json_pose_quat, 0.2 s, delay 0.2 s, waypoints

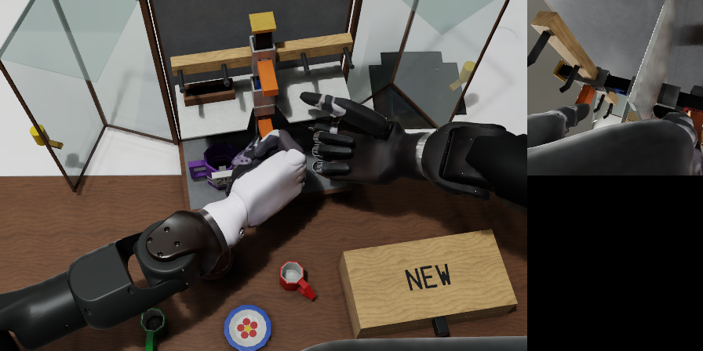R 533 14 213, 48 78 41, 30 30 -91, 61, tips -26 81 166, -27 160 171, -36 102 114, -47 103 106, -63 105 95. L 525 50 140, 96 13 -26, 11 -99 -10, 16, tips 15 110 153, 13 153 151, 27 113 100, 43 111 100, 65 111 101. Camera 97 54 858, 46 0 -89, 1 -100 0
{"right": {"position": [0.533, 0.014, 0.213], "rotation": [0.796, -0.529, 0.123, -0.269], "gripper": 0.061, "thumb": [-0.026, 0.081, 0.166], "index": [-0.027, 0.160, 0.171], "middle": [-0.036, 0.102, 0.114], "ring": [-0.047, 0.103, 0.106], "little": [-0.063, 0.105, 0.095]}, "left": {"position": [0.525, 0.050, 0.140], "rotation": [0.074, -0.793, -0.013, -0.604], "gripper": 0.016, "thumb": [0.015, 0.110, 0.153], "index": [0.013, 0.153, 0.151], "middle": [0.027, 0.113, 0.100], "ring": [0.043, 0.111, 0.100], "little": [0.065, 0.111, 0.101]}}

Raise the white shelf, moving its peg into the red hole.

{"right": {"position": [0.533, 0.015, 0.212], "rotation": [0.795, -0.527, 0.123, -0.273], "gripper": 0.065}, "left": {"position": [0.526, 0.050, 0.140], "rotation": [0.074, -0.794, -0.015, -0.604], "gripper": 0.030, "thumb": [0.015, 0.108, 0.153], "index": [0.013, 0.157, 0.152]}}
